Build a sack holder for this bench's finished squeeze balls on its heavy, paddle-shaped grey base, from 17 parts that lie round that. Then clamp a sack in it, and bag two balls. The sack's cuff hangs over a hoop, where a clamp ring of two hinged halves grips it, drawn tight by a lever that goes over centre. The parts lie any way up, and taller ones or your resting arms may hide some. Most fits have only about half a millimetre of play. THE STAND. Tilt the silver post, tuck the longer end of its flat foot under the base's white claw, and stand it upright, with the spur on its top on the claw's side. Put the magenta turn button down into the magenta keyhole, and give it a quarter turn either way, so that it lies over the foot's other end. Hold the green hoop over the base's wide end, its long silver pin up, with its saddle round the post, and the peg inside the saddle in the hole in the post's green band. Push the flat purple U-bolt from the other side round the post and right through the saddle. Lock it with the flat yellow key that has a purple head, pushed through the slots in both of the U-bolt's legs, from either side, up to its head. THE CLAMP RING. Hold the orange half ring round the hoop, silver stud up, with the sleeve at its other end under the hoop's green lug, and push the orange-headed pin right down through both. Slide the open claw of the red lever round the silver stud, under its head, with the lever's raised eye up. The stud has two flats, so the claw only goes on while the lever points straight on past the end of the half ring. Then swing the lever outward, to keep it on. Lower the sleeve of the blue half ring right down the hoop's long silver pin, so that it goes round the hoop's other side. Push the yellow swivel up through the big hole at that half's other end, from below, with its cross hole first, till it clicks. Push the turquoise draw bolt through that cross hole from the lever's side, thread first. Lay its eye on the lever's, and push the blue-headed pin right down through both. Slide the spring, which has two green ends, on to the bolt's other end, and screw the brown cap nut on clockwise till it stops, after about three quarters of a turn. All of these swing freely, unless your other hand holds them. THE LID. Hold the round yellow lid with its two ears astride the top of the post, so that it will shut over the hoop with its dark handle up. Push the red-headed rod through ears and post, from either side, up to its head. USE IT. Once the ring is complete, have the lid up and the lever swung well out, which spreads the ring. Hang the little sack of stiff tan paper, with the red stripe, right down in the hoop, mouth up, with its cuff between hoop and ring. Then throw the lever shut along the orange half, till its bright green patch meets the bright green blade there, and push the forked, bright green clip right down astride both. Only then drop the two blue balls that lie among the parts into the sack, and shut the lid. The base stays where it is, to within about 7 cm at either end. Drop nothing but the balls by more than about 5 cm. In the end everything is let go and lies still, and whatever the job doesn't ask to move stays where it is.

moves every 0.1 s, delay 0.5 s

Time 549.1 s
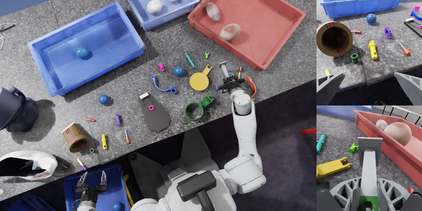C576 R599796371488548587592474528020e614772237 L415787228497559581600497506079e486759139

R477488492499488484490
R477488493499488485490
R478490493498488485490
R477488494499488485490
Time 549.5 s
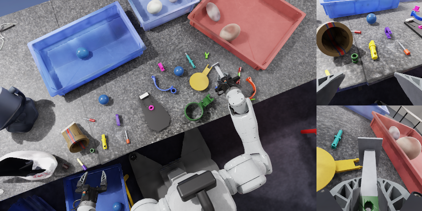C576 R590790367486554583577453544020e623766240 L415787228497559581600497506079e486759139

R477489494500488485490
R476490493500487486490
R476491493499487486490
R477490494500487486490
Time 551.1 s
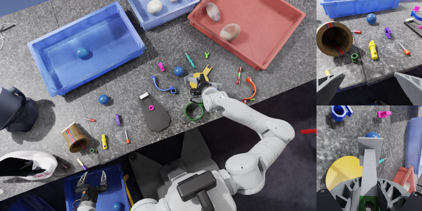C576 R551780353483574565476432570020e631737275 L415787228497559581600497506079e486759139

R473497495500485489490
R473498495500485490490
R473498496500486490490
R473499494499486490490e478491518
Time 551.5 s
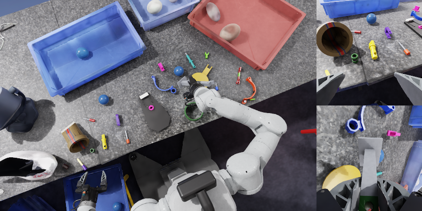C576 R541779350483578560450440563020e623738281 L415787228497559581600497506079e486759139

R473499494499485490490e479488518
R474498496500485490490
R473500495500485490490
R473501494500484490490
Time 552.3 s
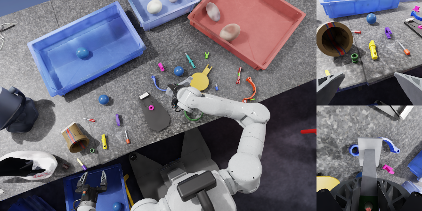C576 R520780344483585550413464532020e606736293 L415787228497559581600497506079e486759139

R474503494499484492490
R473504494499484492490e475484509
R474504494499484492490e475480509
R475503496500484492490
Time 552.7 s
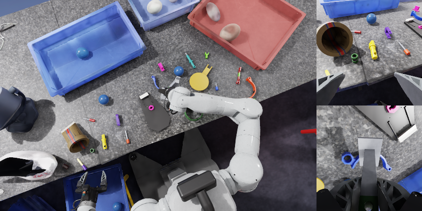C576 R509782341484588545403477510020e596733298 L415787228497559581600497506079e486759139

R474503495500484492490
R474505494499484492490
R475504494499484493490e474483503
R478503496499486494490e477481502
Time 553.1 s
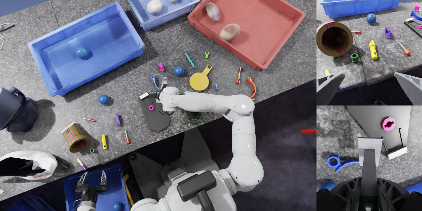C576 R498784337484591539402488486020e586729301 L415787228497559581600497506079e486759139

R485500500501491495490
R490504501501495497490
R492508501500496498490
R494508502500497498490e492492500
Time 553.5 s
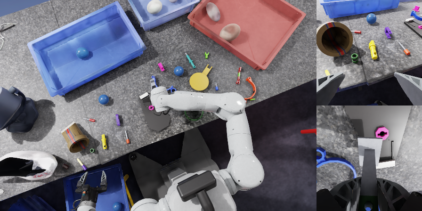C576 R488787333485593533407498462020e577725302 L415787228497559581600497506079e486759139

R496507501500498499490e493490500
R497503503501498499490
R497502503
R496503502500498499490
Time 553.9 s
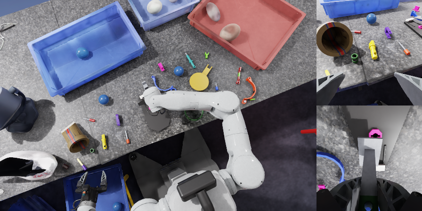C576 R483789333486594532412503452020e570721302 L415787228497559581600497506079e486759139

R497504502
R497504502500499499490
R498503501
Re497494500
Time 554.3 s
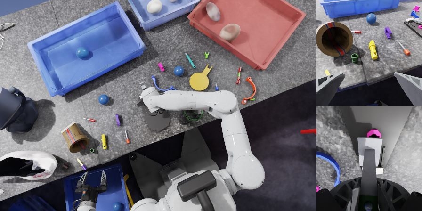C576 R481791332486594531414504450020e568720302 L415787228497559581600497506079e486759139

Re499494501
R500498503
R499498502
R500499502
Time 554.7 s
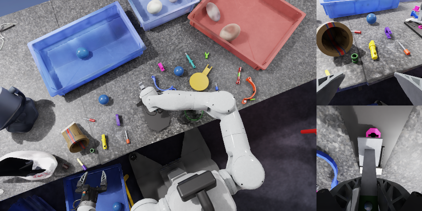C576 R480793333487594530415505448020e566720302 L415787228497559581600497506079e486759139

hold
hold
R498501501501500500490
R497504502502499501490
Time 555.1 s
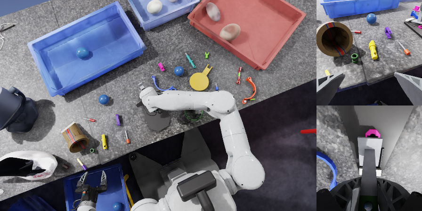C576 R480793333487595530415505448020e566719302 L415787228497559581600497506079e486759139

R497504500
R500504498
R501503498
R500504498
R500505498
R500505499
R500505500501500500490
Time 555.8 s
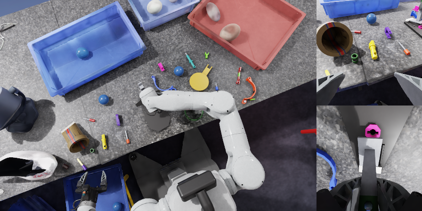C576 R479793334486594532415505447020e566719302 L415787228497559581600497506079e486759139

R500505500501500502490
R500505498499500505490
R501503498499501503490
R501502499
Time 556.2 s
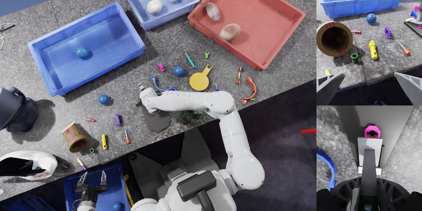C576 R479794333486594532415505447020e566720302 L415787228497559581600497506079e486759139

R499501498
hold
hold
hold
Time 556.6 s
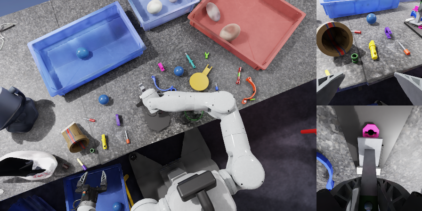C576 R479796334482593533415502448020e567721302 L415787228497559581600497506079e486759139

R500501501501500502490
R500501503502500504490
R500501503502500503490
R499501503
R498501504
R498500505502500500490
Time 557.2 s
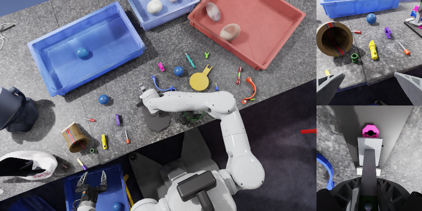C576 R478796334481592533415501448020e568721302 L415787228497559581600497506079e486759139

R498500505
R498499503
R499498503
R500499502
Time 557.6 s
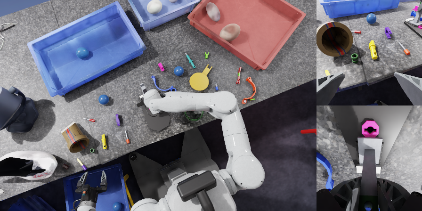C576 R478796335479591535415500448020e569722302 L415787228497559581600497506079e486759139

R500500501501500501490
hold
hold
hold
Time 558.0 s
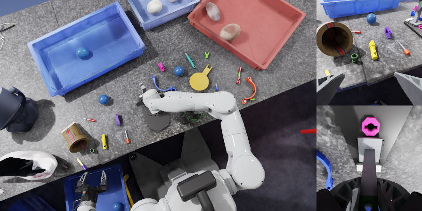C576 R477796336479591536414500448020e568722302 L415787228497559581600497506079e486759139

hold
R500500501502500501490
R500501501503500502490
R501501499503500502490
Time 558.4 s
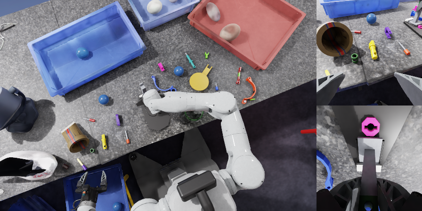C576 R477796336478591536414500448020e569722302 L415787228497559581600497506079e486759139

R502501497504500502490
R502501496504500503490
R502502496504499503490
R501501498
hold
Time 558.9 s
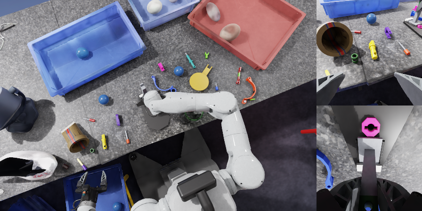C576 R477797336476589539414500448020e570722302 L415787228497559581600497506079e486759139

hold
hold
hold
R500500501
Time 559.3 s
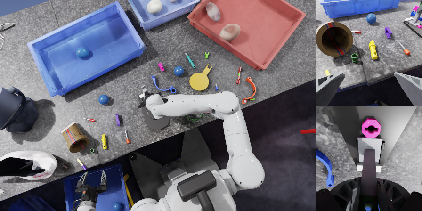C576 R478797335473586543415500448020e572723302 L415787228497559581600497506079e486759139

R500500501500500500514
R500500501500500500511
R500500501500500500508
hold
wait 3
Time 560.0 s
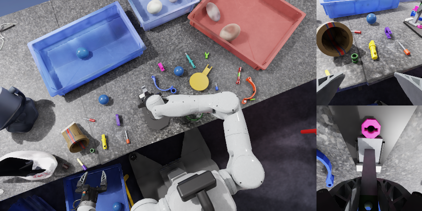C576 R478797335473586544415500448026e573723302 L415787228497559581600497506079e486759139

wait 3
R506480489
R512460479
R519462486502500502500
R528476496503500502500
R530487500
R528495506503501501500
R531502511503501502500
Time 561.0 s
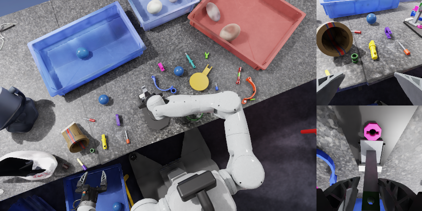C576 R481790331474586543415500448030e577721303 L415787228497559581600497506079e486759139

R535507512502501501500
R524506506e524508494
R521506509502500501500e521509493
R524507515502501502500
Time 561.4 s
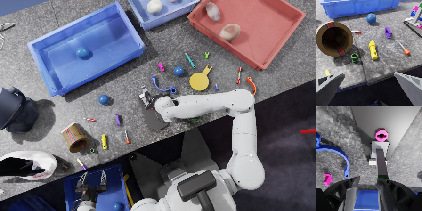C576 R490783331472584546414500448030e587718303 L415787228497559581600497506079e486759139

R531510520502502501500
R519507511
R515508515501501500500
R512508524502500501500
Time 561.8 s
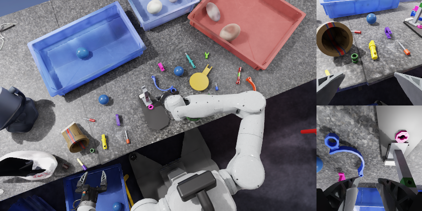C576 R501784336471582550414500449030e598718301 L415787228497559581600497506079e486759139

R518510533503502501500
R512507519
R505507520501501500500
R498507528502501501500e493510501
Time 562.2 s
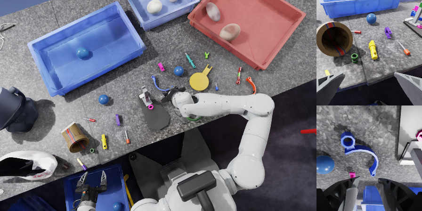C576 R510786343470579553413500450030e606719298 L415787228497559581600497506079e486759139

R499509535503502501500e490512502
R498508519
R496506520501501501500
R489506527502501502500
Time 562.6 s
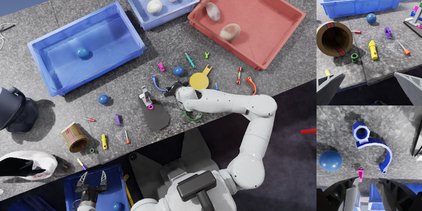C576 R513788354468577556413500450030e608720297 L415787228497559581600497506079e486759139

R489506531503501501500
R492505520
R494506515501501500500
R494508514
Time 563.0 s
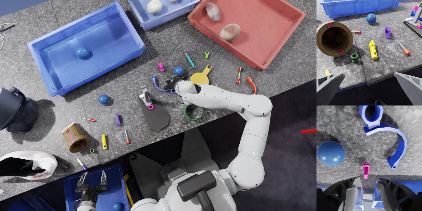C576 R512790365468574559412500452030e604723298 L415787228497559581600497506079e486759139

R494508513501501500500
R496507511
R496506508
R497506506500500500500e495507499
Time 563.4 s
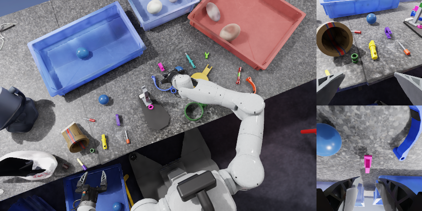C576 R508791375467572562412500453030e598724300 L415787228497559581600497506079e486759139

R498505504e496507499
R498505503
R498504504501500501500
R498504504
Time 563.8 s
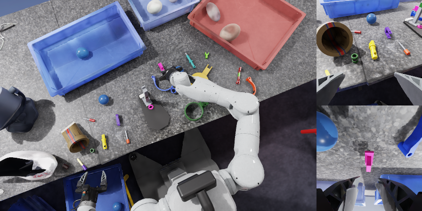C576 R506793380468571563411501454030e593726301 L415787228497559581600497506079e486759139

R498504503
R498503502
R499503500
R500502499
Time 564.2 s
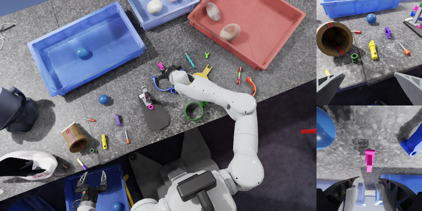C576 R505794383467570563412500453030e591727301 L415787228497559581600497506079e486759139

R500502499
R500502499
R500502499
R500502499
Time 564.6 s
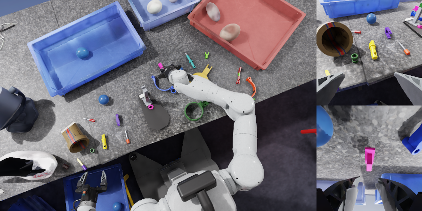C576 R505795384467570564411500454030e590728301 L415787228497559581600497506079e486759139

hold
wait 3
R499510501
R499519502
R500517500500501499500
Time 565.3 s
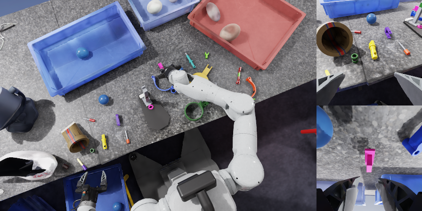C576 R505795383467570563411500454030e590728301 L415787228497559581600497506079e486759139

R499512504
R496509507
R497509508
R497508506
R498505504
R499504503
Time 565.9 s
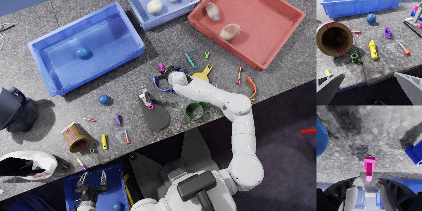C576 R504801384468570564411501454030e588730300 L415787228497559581600497506079e486759139

R499504504
R499504503
R499503503
R498503503
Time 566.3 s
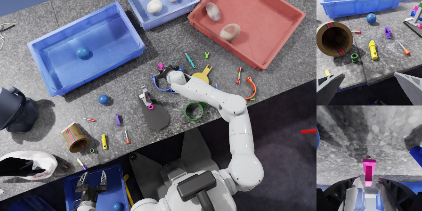C576 R503804387468570564411501454030e583732300 L415787228497559581600497506079e486759139

R499503503
R499502502500500500471
R500501501500500500471
R500500500500500500485
